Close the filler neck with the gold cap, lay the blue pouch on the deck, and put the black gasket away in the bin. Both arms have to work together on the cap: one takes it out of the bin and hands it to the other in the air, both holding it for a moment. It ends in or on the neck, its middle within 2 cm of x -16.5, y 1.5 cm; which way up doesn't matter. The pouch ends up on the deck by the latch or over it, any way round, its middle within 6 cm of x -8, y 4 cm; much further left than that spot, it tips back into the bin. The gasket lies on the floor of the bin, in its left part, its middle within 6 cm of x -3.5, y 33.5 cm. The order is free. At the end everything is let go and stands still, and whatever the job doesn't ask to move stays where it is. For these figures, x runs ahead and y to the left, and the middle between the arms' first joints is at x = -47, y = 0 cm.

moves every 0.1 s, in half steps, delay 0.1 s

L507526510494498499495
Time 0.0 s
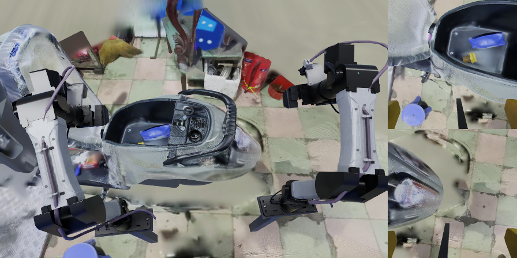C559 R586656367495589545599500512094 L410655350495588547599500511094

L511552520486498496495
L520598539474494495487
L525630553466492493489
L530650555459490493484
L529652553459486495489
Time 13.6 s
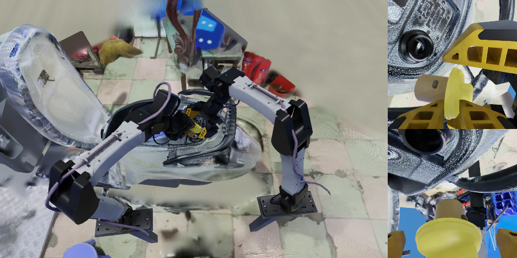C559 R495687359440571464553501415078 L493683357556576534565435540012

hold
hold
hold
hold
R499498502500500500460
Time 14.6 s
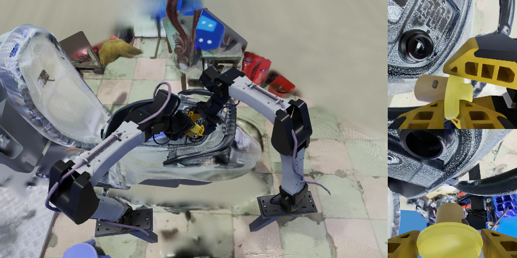C559 R495687359441572464552501415051 L493683357556576533565435540012

R498496504
R499496502
R499496502
R499496502
R499496502
R499496502
R499496502
R499496502
R499496502
R499496502
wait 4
L500502500499500502525
L500502500499500502525
L500504500499498502518
R498496499 L499508497
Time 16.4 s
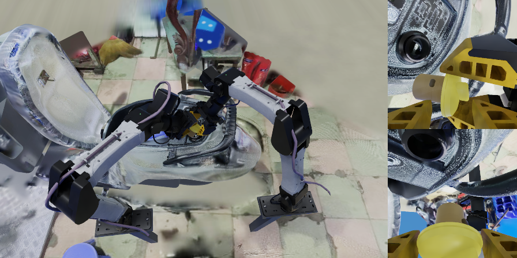C559 R496687359442573465552501415051 L493681358556575535564434539035

R496496498 L500510496
R496496498 L500510496
R498496499 L492462490504500495500
R498496499 L482412486511500490500
R498496499 L459388473510500492500
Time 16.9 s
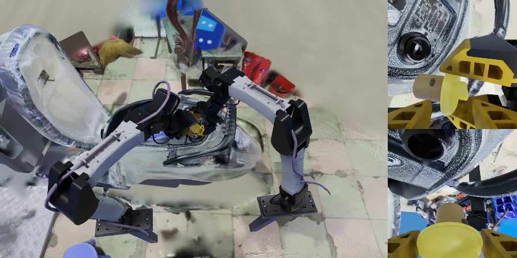C559 R495687359442573465552501415051 L492679357556575536564433538036

R498496499 L443392466509502495500
R494486508507498499490 L433460483505516518500
R490476517518498495490 L436516502506532540500
R491484525529494480490 L433550514510546555506
R498500528535492465490 L427560520516554562506
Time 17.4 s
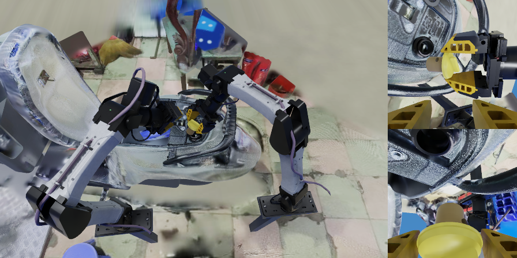C559 R494685361443576468553504415051 L479663353552576538571436530037

R503516532541492457490 L418570516519558565506
R509524539545492452490 L409578512517560569500
R514524541546492451490 L405566508521560571505
R515522544549492450490 L400558503523558572500
R522524534539494463490 L405554501520556568500
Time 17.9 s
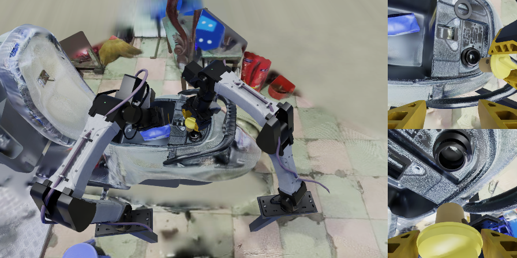C559 R493685364467593483560507420051 L463671356532587537594467496046

R530522522527498475490 L413550498518552563500
R528520517517500486490 L433544498510540551500
R527518508509500489490 L451542498504530539500
R520516505506498492490 L470548498493518525500
R515522505501498492490 L481556498486510518500
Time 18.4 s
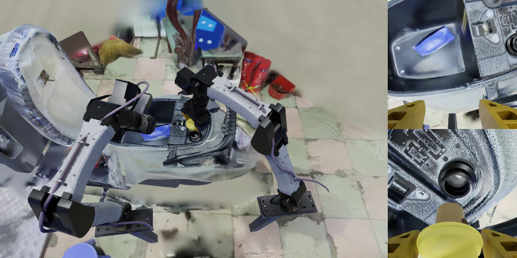C559 R494691366480598493562507422051 L451674358515589544595499468047

R514518504501498492490 L488552497484504511500
R514516504501498494490 L491550496483502508500
R514516504502498495490 L492546494484500506500
R514516504502498495490 L492544494485498504500
R514516502501498492490 L493544492485498504500
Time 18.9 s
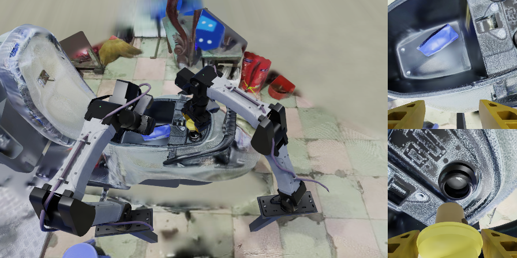C559 R494692367480598493562507422051 L450676358513589543594503465047

R514512502501498494490 L493542492485498504500
R514510502502498495490 L493542492485498504500
R514510502502498495490 L493542492485498504500
R514510502501498494490 L493544492485498504500
R514510502501498494490 L493542492485498504500
R514510502502498495490 L494536493488498503500
R514510504502498495490 L494528495490498502500
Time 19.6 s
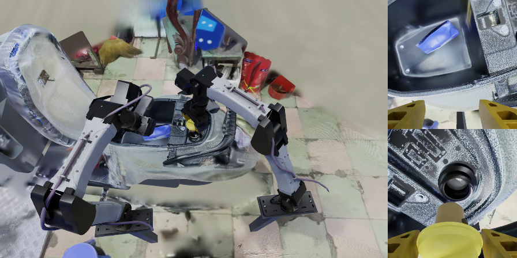C559 R494692367480598493562507422051 L449678358512590541594503465047

R514510502501498494490 L494526495490498502500
R514510502502498495490 L494526495490498502500
R514510502502498495490 L496526494490500502500
R514510502501498494490 L496526494490500502500
R514510502501498494490 L496526494490500502500
R514510502502498495490 L496526494490498502500
R514510504502498495490 L496526494490498502500
R514510502501498494490 L496522494493498501500
R514510502502498495490 L498518495493498501500
R514510502502498495490 L498518495495498502500
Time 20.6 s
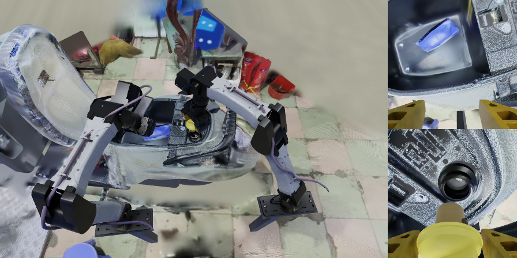C559 R494692367480598493562507422051 L449679358512591540594503465047

R514510502501498494490 L497516497
R514510502501498494490 L497516497
R514510502502498495490 L498514495
R514510504502498495490 L498514495
R514510502501498494490 L500514496
R514510502502498495490 L499514497
R514510502502498495490 L499514497
R514510502501498494490 L500514496
R514510502501498494490 L500514496
R514510502502498495490 L500514496
R514516502501500494490 L500514496
R514524502499500493490 L500514496
R514524502499500493490 L499510497
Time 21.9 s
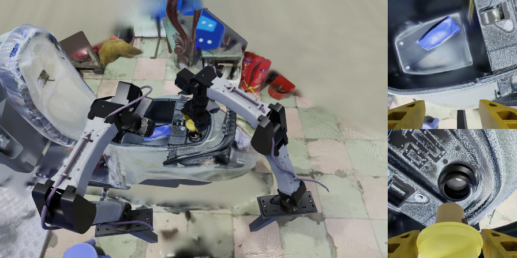C559 R494693367481598492562506422051 L449680357511591539594504465047

R514526502497500492490 L500506500
R515530500496502494490 L500506500
R513534499494502493490 L500506500
R514534498494502493490 L500504500
R513530499496502494490
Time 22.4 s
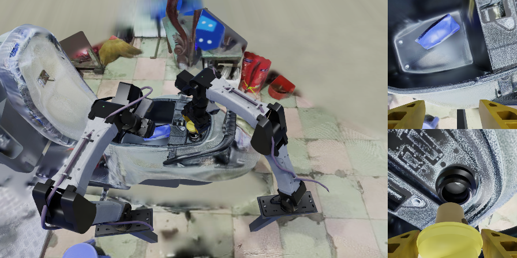C559 R494695366482598492562505422051 L449681357511592538594504465047

R513528499496502494490
R513522499496502494490
R513518499496502494490
R513518499496500494490
R513518499
R512518499
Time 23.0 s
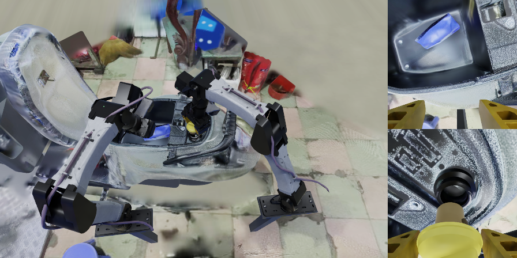C559 R494696366482598491562504422051 L449681357511592538594504465047

R512516499
R513516499
R513516499
R513516499
R513516499
R513516499
R512516499
R511510500
R507506503
R507504503
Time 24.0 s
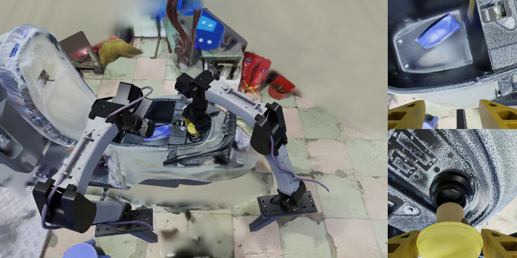C559 R495698366484598490562502422051 L449681357511592538594503466047

R507504503
R507504503
R507504503
R505504502
R505504502
R504504502
R504502502
R502502501
hold
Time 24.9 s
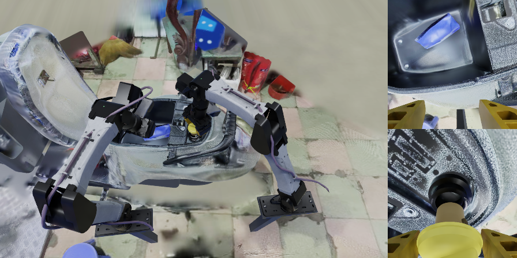C559 R496698366484598489562502421051 L449681357511592538594503466047

R503500503
R505496504502502501490
R504496506
R505494504
R502490505
R500490504
R500490504
R498490504
R498490504
R498490504
R498490504
R498490504
R498490504
R498490504
R498490504
R498490504
R498490504
R498498504502500501490
R498504504500500500490
R499514502497500497490
R499524502495500496490
R499532502496500494490
R497532501494500493490
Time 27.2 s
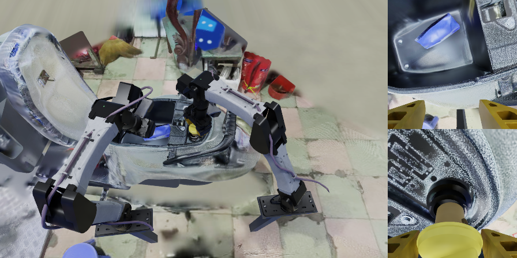C559 R496700366486598488561499421051 L449681357511592538594503466047

R501532498494500493490
R498532499494500495490
R500522500
R501518498
R501512498
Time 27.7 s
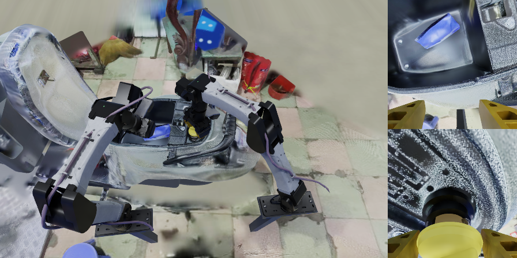C559 R496705366488598485561495421051 L449681357511592538594503466047

R503512497
R503512497
R503512499
R503512499
R503512499
R503512499
R503512499
R503512499
R503512499
R503510497
R503508497
R503506497
R503506497
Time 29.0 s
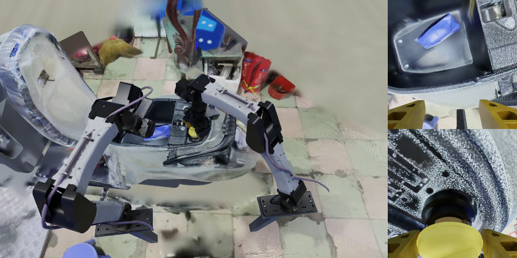C559 R496706366489598485561495421051 L449681357511592538594503466047

R503504497
R503504497
R503504497
R503504499
R503504497
R503504499
R503504499
R503504499
R503504499
R503504499
R503504499499500497517
R503504499499500497517
R501504498499500497515
hold
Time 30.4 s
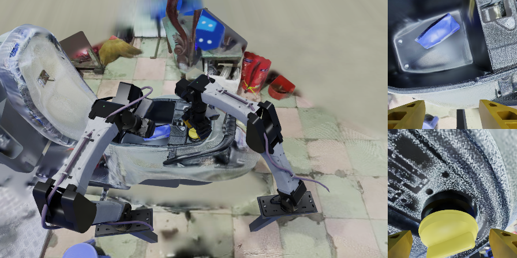C559 R496706366489598484561494421066 L449681357511592538594503466047

hold
hold
R497454507507500508500
R493408515516500518500
R504374515522500525500 L521492522503502499506
R519352511524500529500 L540484547506504496506
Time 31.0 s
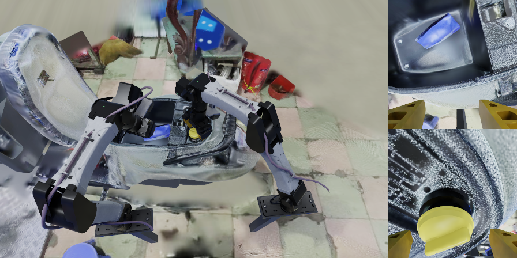C559 R497704366489598485561495421066 L449681357510592538594503466049

R570370490533482519500 L573494577504508495509
R612406469542464508500 L599506593502510496506
R646438454547452497500 L614522597497510497509
R658456457552446492500 L615528600496508498506
R644462468552446492500 L613526599499508497509
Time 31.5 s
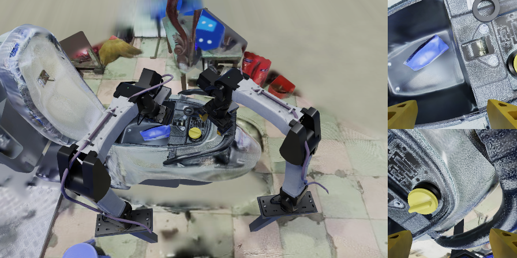C559 R515686361481598502571514431066 L465685374514593535591502459063

R630464473548448491500 L613522599499508497507
R594472481539458491500 L598526584499508497507
R567482488529468493500 L586532572499506497500
R533502500515478491500 L552544535496504500500
R515516505504486491500 L527554508492502503500
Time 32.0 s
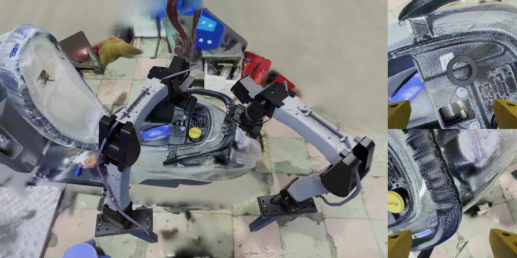C559 R536681356481596520585526455066 L484693393516594531589500454074

R505514504501492492500 L512536497493502501500
R505512504501496494500 L510522493
R505504502 L510518493
R504502502 L508516493
R504500502 L508516493
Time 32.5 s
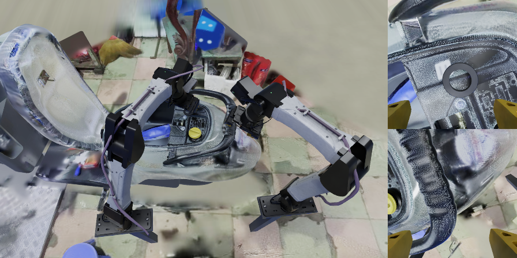C559 R537683356483597518588523458067 L485697394515594530589500454074

R504500502 L508516493
R504500502 L508516493
R504500502 L508516493
R504500502 L508514493
R504500502 L507510494
R504500502 L503504497
R504500502
hold
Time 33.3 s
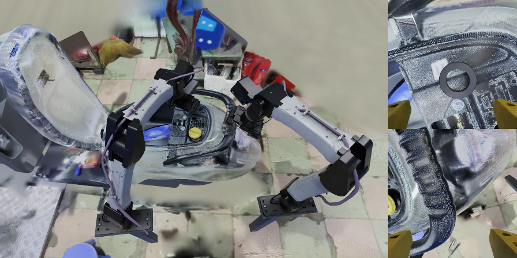C559 R537683356484597519588522458067 L486699394515595528588500453074

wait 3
R501496498
R501496498
R501496498
R500496500
R500496500 L507520499
R500496500 L512540499
R500496500 L513554501
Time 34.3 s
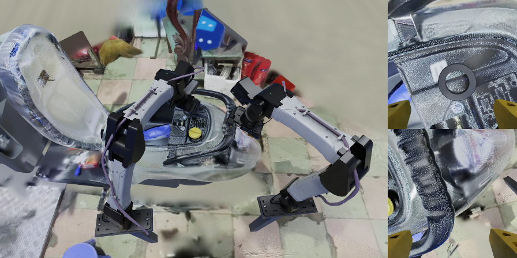C559 R537684356485597519588522459067 L486700394515594529588500453074

R500496500 L511558505
L506544507
L504528506
L503510503
L503502503
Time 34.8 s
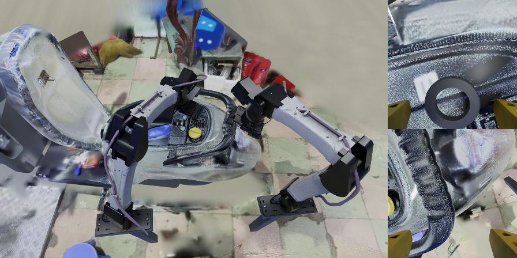C559 R537683356484597519588522459067 L488710395515595528588500453074

hold
hold
L502502501502500501495
L502502501502500501495
L499502502502500501490
L497502501502498501490
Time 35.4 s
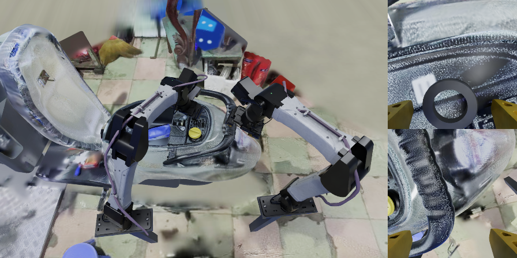C559 R537683356484597519588522459067 L489710395516595528588499453068

L496504500500498500490
L494504499499498502490
L492504499498498504490
L492504499498498504490
L492502499498500504490
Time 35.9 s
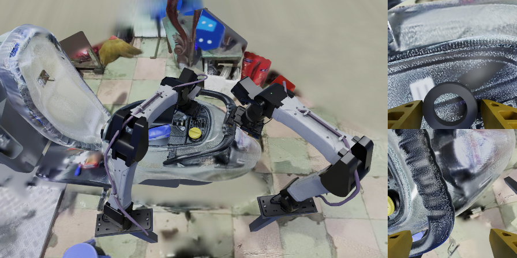C559 R537683356484597519588522459067 L490710395517594529588498453049

L492504499498500504490
L492504499498500504490
L492504499498500504495
L492504499498500504495
L490446498507500499495
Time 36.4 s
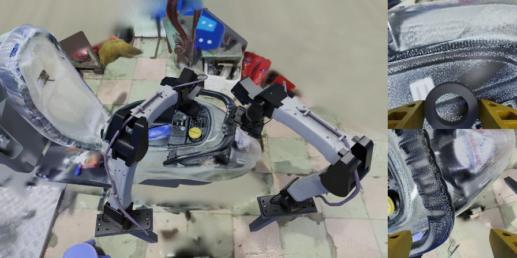C559 R537683356484597519588522459067 L490710395517594529588498453047

L488386497516500494505
L484368491516500494500
L484352491519500491500
L482396486512500497500
L493450501510500498500
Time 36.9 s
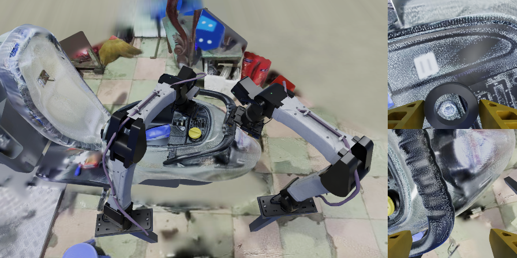C559 R537683356484597519588522459067 L487703391515596525588498453047

L493484501
L492488503
L493486506
L493488506
L496486505
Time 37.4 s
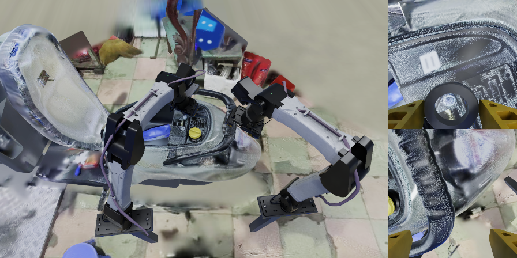C559 R537683356484597519588522459067 L487700390516595526588498453047

L496486505
L496486505
L496486505
L496486505
L498486505
L498488504
L498488504
L498488504
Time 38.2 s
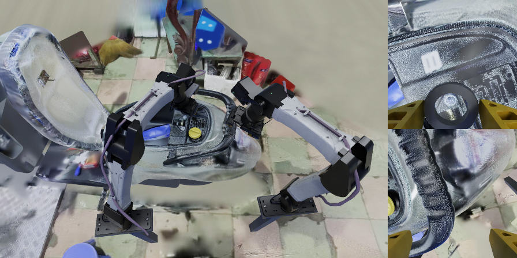C559 R537683356484597519588522459067 L487700390515595526589499454047

L500488504
L476468500506488496500
L455450497506476492500
L414454492500452491500
L383454491495432491500
L370480488493420492500
L374500487490416493500
L383524487494414495500
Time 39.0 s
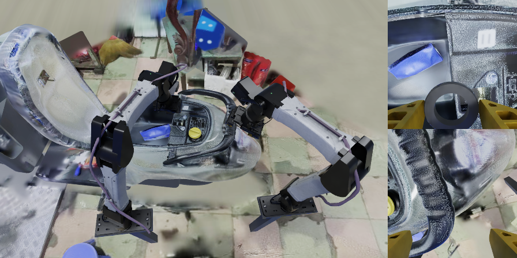C559 R537683356484597519588522459067 L468698388508597525599496484047

L390536490498412495500
L394564492498412499500
L393586489495410502500
L393588489494410504500
L393586489496408505500
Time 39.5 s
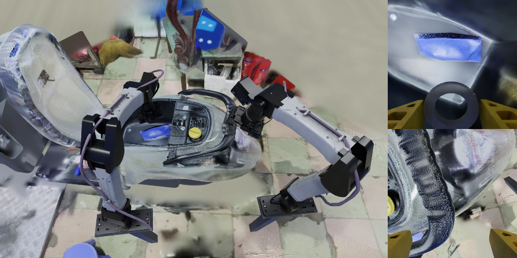C559 R537683356484597519588523459067 L447712386495598520593497537047

L395590490496408505500
L395594486495408506500
L405600488497408507500
L412604491499410508500
L428610494502412510500
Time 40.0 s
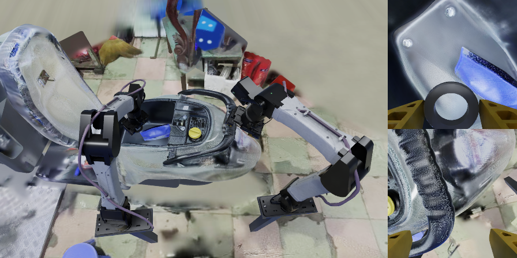C559 R537683356484597519588523459067 L427730386483598511559501580047

L436610495506416511500
L449592512510424511500
L457574527515430511500
L465556530515440511500
L468542532516448509500
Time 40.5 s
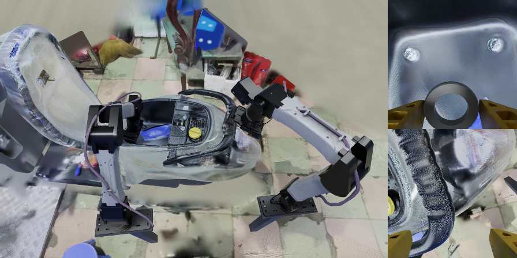C559 R537683356484597519588523459067 L418750387474597504518501598047

L472530523512462508500
L476522515510470507500
L481512513508480506500
L485504513506486505500
L485500513505490502520
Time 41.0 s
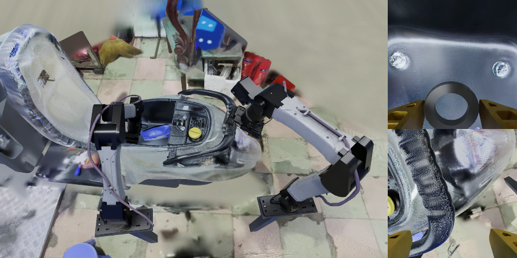C559 R537683356484597519588523459067 L416755389471596503500497600047

L488500512505492502520
L489502510503494503511
L489502510503494503500
L489502510503494503500
L490502508503496503500
